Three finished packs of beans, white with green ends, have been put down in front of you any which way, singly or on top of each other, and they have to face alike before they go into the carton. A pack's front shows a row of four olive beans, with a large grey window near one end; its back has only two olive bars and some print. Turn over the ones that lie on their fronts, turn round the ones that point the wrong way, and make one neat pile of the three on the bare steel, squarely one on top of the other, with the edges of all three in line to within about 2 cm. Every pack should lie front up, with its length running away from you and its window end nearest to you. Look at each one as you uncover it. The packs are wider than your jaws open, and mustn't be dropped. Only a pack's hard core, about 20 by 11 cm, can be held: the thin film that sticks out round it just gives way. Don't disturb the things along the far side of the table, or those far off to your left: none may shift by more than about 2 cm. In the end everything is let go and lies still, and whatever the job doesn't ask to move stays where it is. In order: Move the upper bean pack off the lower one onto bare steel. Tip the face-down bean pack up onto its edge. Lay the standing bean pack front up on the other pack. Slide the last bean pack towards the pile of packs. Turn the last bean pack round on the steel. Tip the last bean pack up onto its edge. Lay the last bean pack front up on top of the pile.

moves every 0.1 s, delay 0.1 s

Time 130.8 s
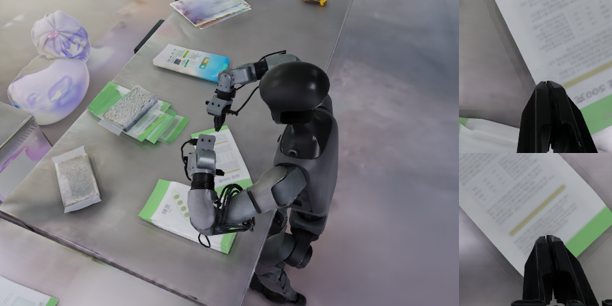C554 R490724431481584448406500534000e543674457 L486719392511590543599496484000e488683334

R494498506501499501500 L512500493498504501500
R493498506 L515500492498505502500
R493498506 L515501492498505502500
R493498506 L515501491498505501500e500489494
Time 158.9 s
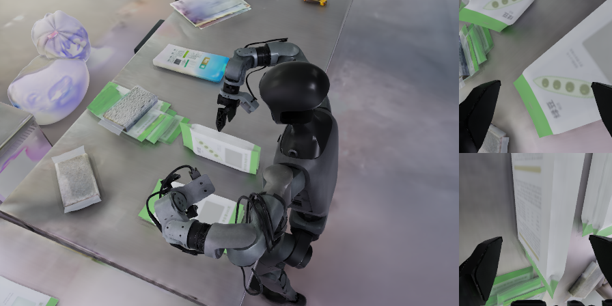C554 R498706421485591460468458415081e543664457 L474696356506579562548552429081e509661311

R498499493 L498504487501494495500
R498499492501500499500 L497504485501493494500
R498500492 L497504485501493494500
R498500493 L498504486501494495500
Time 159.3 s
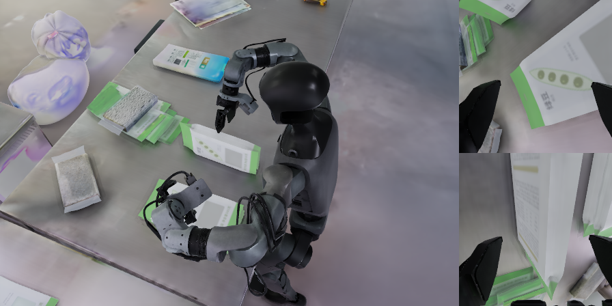C554 R498707420485592463467460414081e542664457 L472696352505577563555551434081e509661310

R498500494500499499500 L499504488501495495500
R498499495 L499504490501496496500
R498499495 L499504491501496496500
R499499494 L500504491500496496500
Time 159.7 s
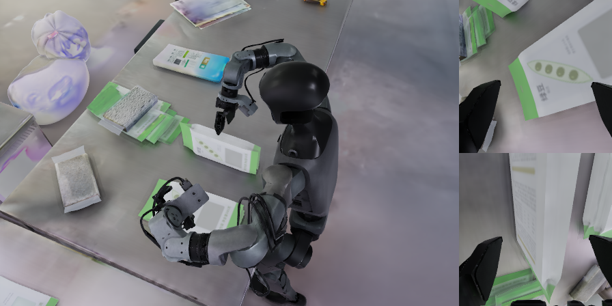C554 R498707419487592463468461414081e541664457 L471696349503576565559551438081e510661310

R499499494500500500500 L500504491500496496500
R499499495 L500504491500496496500
R499499495 L500505492500496496500
R498499495500499499500 L500505492500497496500
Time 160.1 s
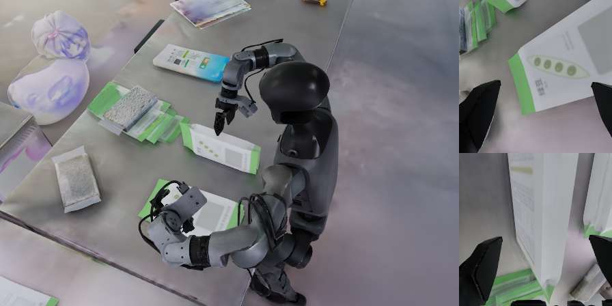C554 R497707419486592464467461414081e540664456 L470696346502575566563550441081e510661310

R498499495 L501505492500497497500
R498499495 L500504493500497497500
R498499496 L501504493500497496500
R498499496500500500500 L500505493500497496500
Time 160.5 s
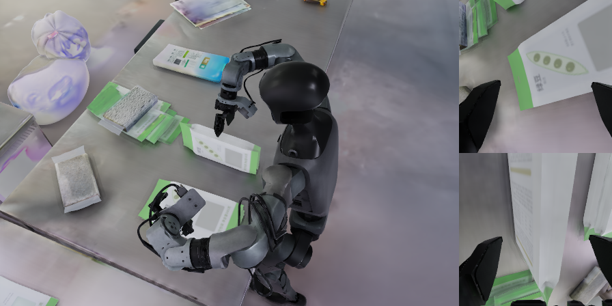C554 R497707418487593465468463413081e540664456 L470696345501575567565550443081e510661310

R498498496 L501505493500497496500
R499499495 L501505493500497497500
R499499495 L501505493500497497500
R499499495500499500500 L500505492500497496500
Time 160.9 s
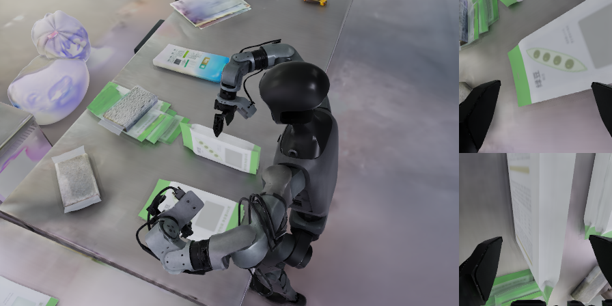C554 R497707418487593466467463413081e539664456 L469696343500574567567550445081e509661310

R499499496 L500505493500497496500
R499499496 L501505495500498497500
R499499496 L503505497
R499499497 L503505497
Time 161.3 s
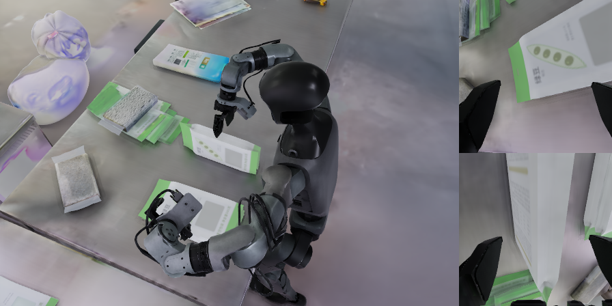C554 R497707417487593466467463413081e539664456 L469696342500573568569549447081e509661310

R499499498 L503505498
L503505498
L502503498
L501502499
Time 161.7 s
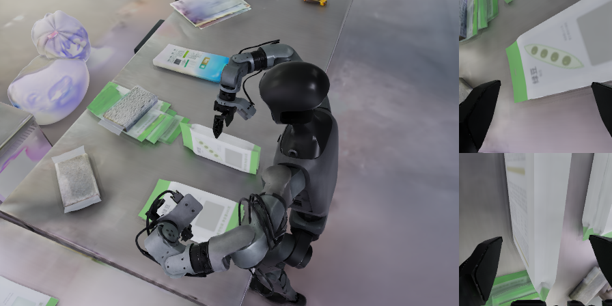C554 R497707417487593466467463413081e539664456 L469697341501574568570548447081e509661310

hold
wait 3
R498511496
R497520493
R495525494
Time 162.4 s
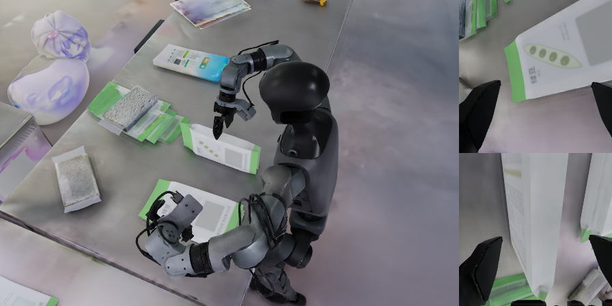C554 R496710415488593464467462413081e538665455 L469697341501574568570547447081e509661310

R497517498
R497514499
R498513499
R498514498
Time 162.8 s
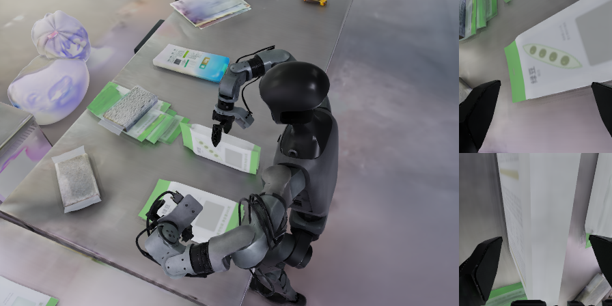C554 R495715413488593465467463413081e536669455 L469697341501574568570547447081e509661310

R498512499
R498510499
R498509500
R498509500
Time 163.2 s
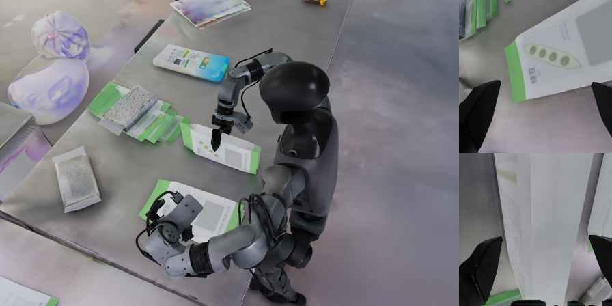C554 R495718412488593465468463413081e536671454 L469697341501574568570547447081e509661310

R498510500
R498509500
R499506501
R499504502
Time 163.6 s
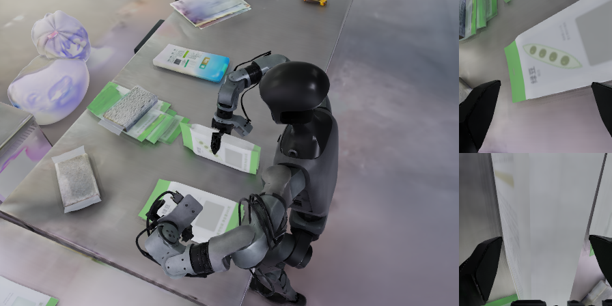C554 R495720411488593465468463413081e535672454 L469697341501574568570547447081e509661310

R500503502
R500502502
R500502502
R499502503
R500502502
hold
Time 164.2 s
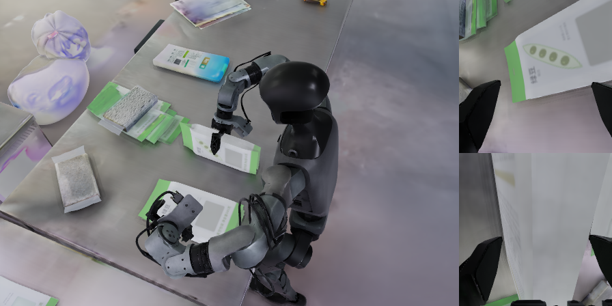C554 R495721412488593465468463413081e535672454 L469697341501574568570547447081e509661310

hold
hold
hold
R500500501500500500460
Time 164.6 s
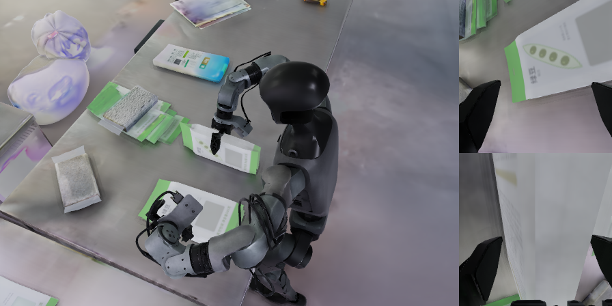C554 R495721412487593465467463413081e535672454 L469697341501574568570547447081e509661310

R500500500500500500460
R500500500500500499460
R499499499500500500460
R500499498500500500460
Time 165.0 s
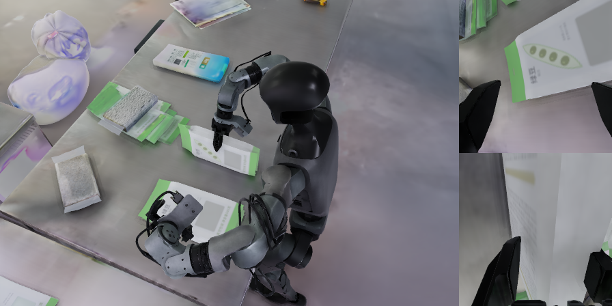C554 R495721412488593466467464413046e535672454 L469697341501574568570547447081e509661310

R500499498499500500460
R499499499499500500460
hold
R500499498
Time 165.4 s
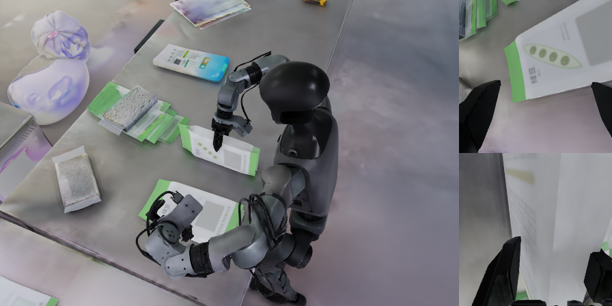C554 R495721412488593466467464413046e535672454 L469697341501574568570547447081e509661310

R500499498
R500499498
R499482496498499501490
R499465494496499501490
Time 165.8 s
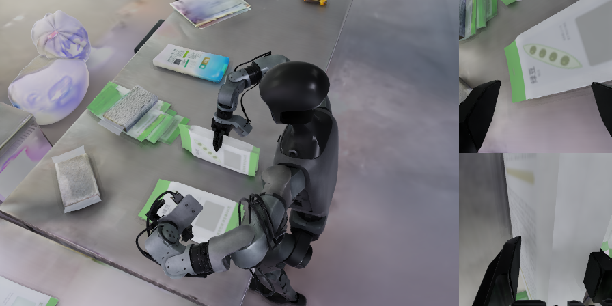C554 R494720412488593466467464413042e535671454 L469697341501574568570547447081e509661310

R497452489494499503460
R495447485492499504467
R492460476490499505467
R488473467488499505467
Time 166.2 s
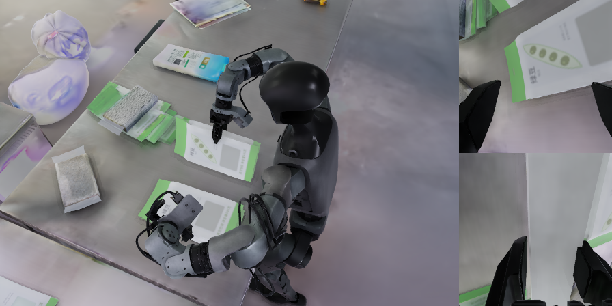C554 R493706407486590458469456416034e533667453 L469697341501574568570547447081e509661310

R487483466489500506490
R486485464488500507490
R484487464488500508490
R484489464488499508490e485514488
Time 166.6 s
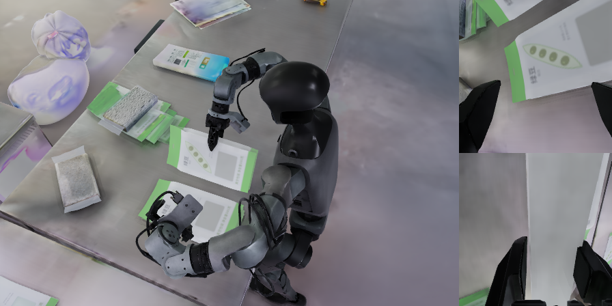C554 R490703393484582446472444422034e529669450 L469697341501574568570547447081e509661310

R483490464488500508490e485516486
R481489464488501508490
R480488466489502509490
R481489466488501509490
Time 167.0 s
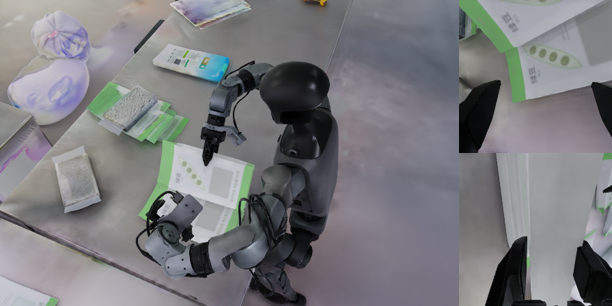C554 R486702379481573434476432431034e524674444 L469697341501574568570547447081e509661310

R482490466488501509490
R483490468488500508490
R487492480493501506490
R490501488495501505490
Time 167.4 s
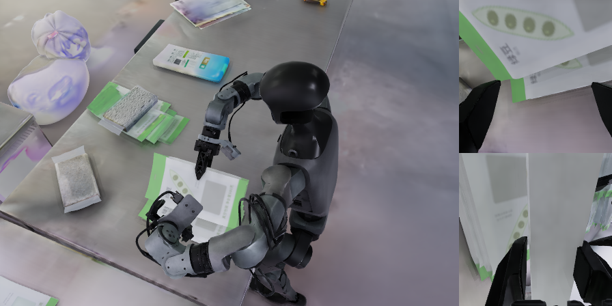C554 R482701368478563426481423440034e520677439 L469697341501574568570547447081e509661310

R492507492496501505490
R493508491496500504490
R494506492497500504490
R495502494497499504490
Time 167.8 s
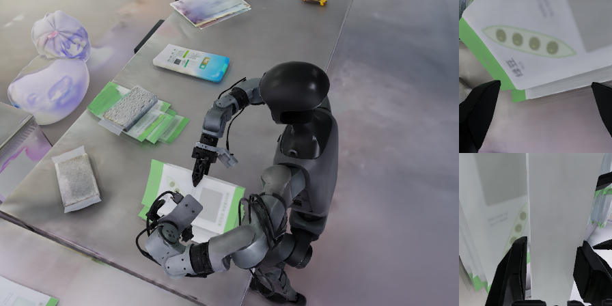C554 R480705365476561424480421442034e520680436 L469697341501574568570547447081e509661310

R497501496498499504490
R498500498499500504490
R499501497499500503490e501507498
R500502497499499503490e501507498
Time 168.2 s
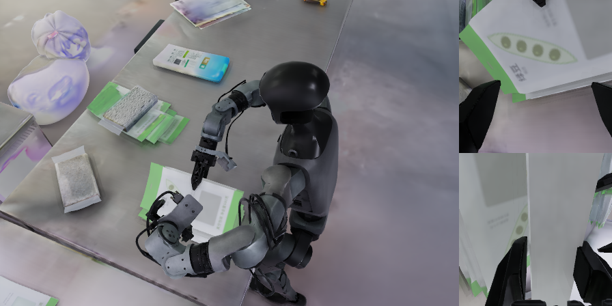C554 R480707364475559424482420443034e520681436 L469697341501574568570547447081e509661310

R499504499
R499504501
R499503500
hold
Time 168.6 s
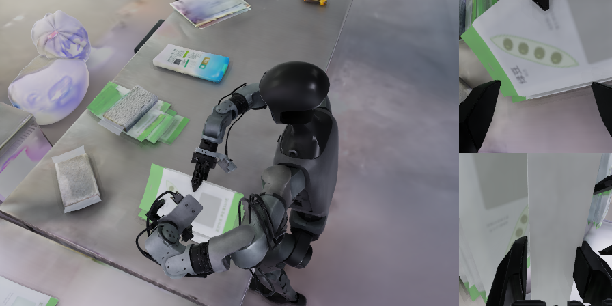C554 R480708364475558422483418445033e520683435 L469697341501574568570547447081e509661310

hold
hold
hold
R501503503501500501540
R502504505501500501540
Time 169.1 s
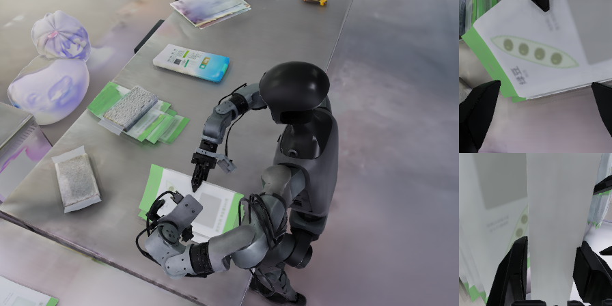C554 R479709364474558423483419444039e520683436 L469697341501574568570547447081e509661310

R504505508500500500540
R504506510500499501522
R505508512500499501508
R505508513
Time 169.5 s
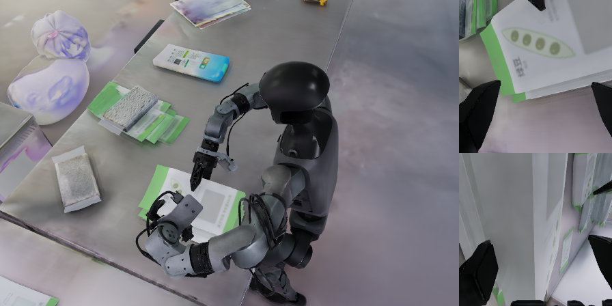C554 R480712368474559424483419444081e522684438 L469697341501574568570547447081e509661310

R506507513
R505505511
R506501512
R507501516
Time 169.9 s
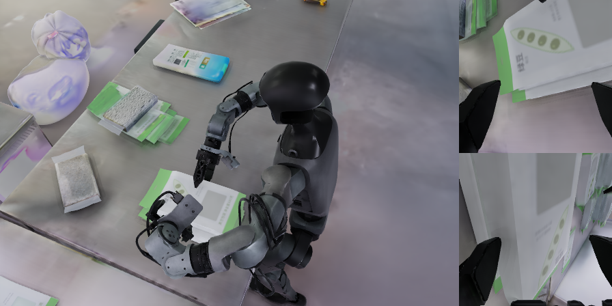C554 R482715372474559423483419444082e525685441 L469697341501574568570547447081e509661310

R505496510
R502491502
R498492490
R494495481
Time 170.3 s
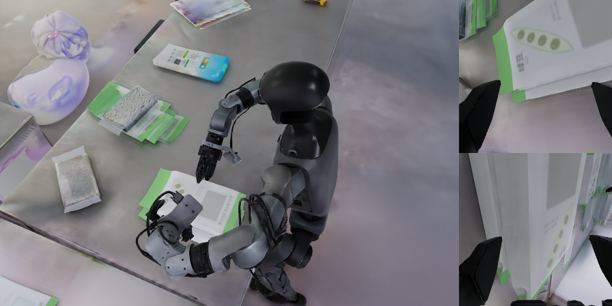C554 R483713374474559423485419443082e525685442 L469697341501574568570547447081e509661310

R492498480
R491502485
R494501490
R496502494
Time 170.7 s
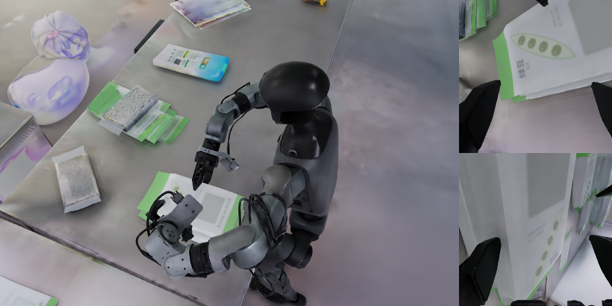C554 R481712366475558422484419444082e523685438 L469697341501574568570547447081e509661310

R501499506
R504497515
R508480517
R509464515
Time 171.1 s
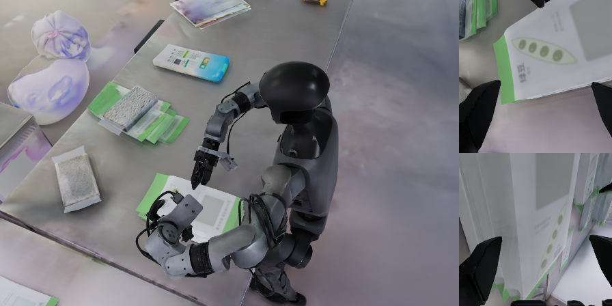C554 R481711370473559424484419443082e523684440 L469697341501574568570547447081e509661310

R509467515e508492513
R509479516e509497512
R508488515
R507491514
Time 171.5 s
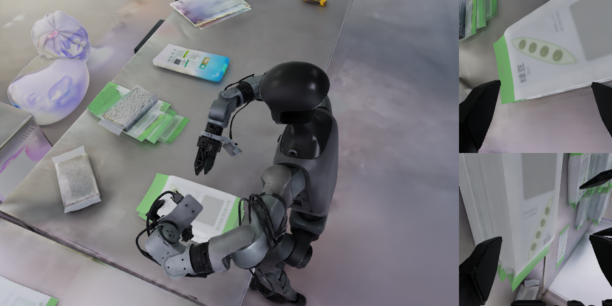C554 R483703376473559424484419443082e526681444 L469697341501574568570547447081e509661310

R506494510
R506495509
R505496508
R504496508
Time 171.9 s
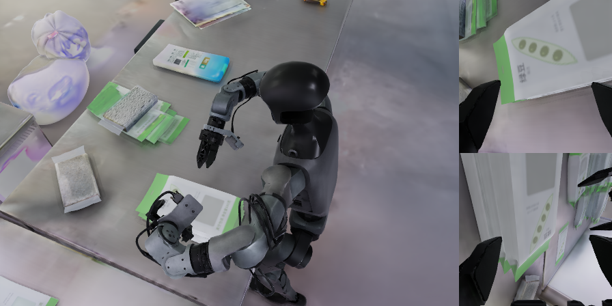C554 R484701379474559423484419443082e528680446 L469697341501574568570547447081e509661310

R504496507
R504496507
R503497506
R502498504
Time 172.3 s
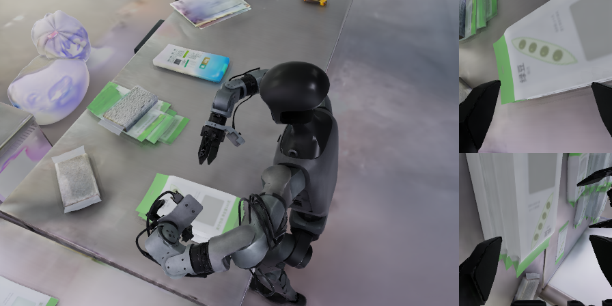C554 R485700381474559423485419443082e529680448 L469697341501574568570547447081e509661310

R502499502
R501500502
R501500502
hold
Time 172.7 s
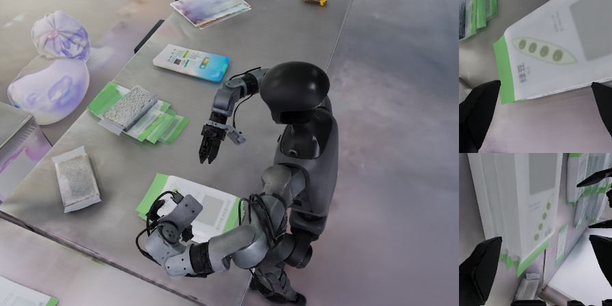C554 R486700382474559423484419444082e529680448 L469697341501574568570547447081e509661310

hold
hold
hold
hold
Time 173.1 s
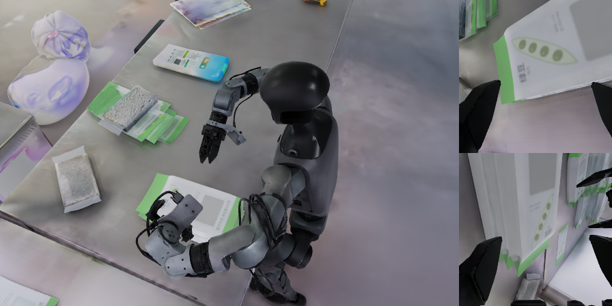C554 R486700382475558423484419444082e529680448 L469697341501574568570547447081e509661310

hold
hold
hold
hold
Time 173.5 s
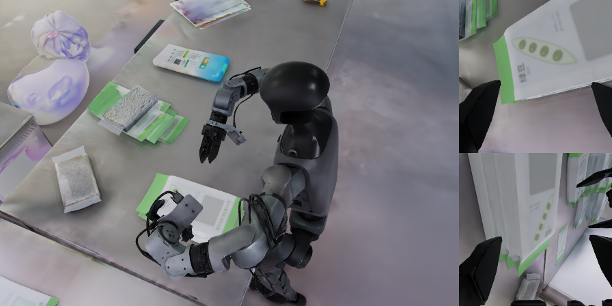C554 R486700382475558423484419444082e529680448 L469697341501574568570547447081e509661310

hold
hold
hold
hold
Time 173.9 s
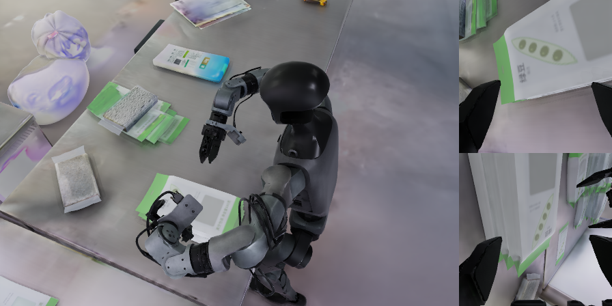C554 R486700382475558423484419444082e529680448 L469697341501574568570547447081e509661310

hold
